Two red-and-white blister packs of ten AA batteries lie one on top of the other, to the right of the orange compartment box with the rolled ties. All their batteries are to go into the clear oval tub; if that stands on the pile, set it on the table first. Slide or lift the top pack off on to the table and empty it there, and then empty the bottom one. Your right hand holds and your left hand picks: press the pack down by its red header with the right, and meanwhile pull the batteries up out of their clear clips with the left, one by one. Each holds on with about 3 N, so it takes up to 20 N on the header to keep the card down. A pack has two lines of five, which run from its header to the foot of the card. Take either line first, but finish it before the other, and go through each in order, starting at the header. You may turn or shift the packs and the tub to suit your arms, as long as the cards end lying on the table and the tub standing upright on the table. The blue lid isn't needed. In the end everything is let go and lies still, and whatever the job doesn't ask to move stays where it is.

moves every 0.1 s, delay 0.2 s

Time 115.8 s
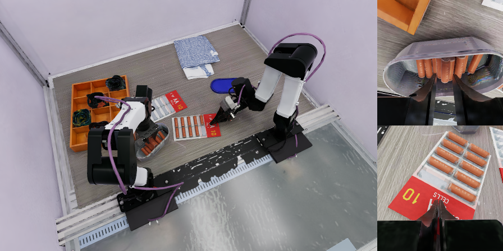C559 R523713380415526453448476582000 L459707358484597517570500571023

R531543488487508474500 L511459502519504500500
R531543487487508473500 L523466502513508500500
R531543487487508474500 L532473505508511500500
R531544487486508473500 L527478507506509500500
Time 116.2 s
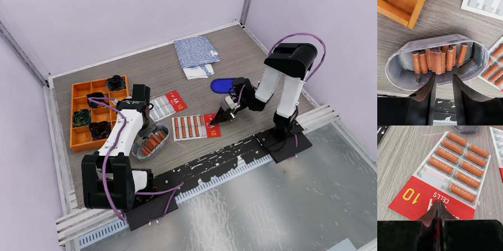C559 R523713380415526453448476582000 L462696360486592537574485566023

R531544488487509473500 L529482512505508501500
R531543488487509474500 L531487513504508501500
R532544488487509473500 L537497515502509502500
R531544489487509473500 L540504517501511502500
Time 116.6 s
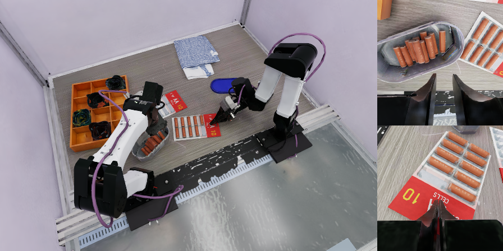C559 R523713380415526453448475582000 L473692362493591542583482553023

R531543489486509473500 L538508520501510503500
R531543489486509473500 L539508525501510502500
R532544489486509473500 L541507528502510501500
R532544487486508473500 L541507528503511501500
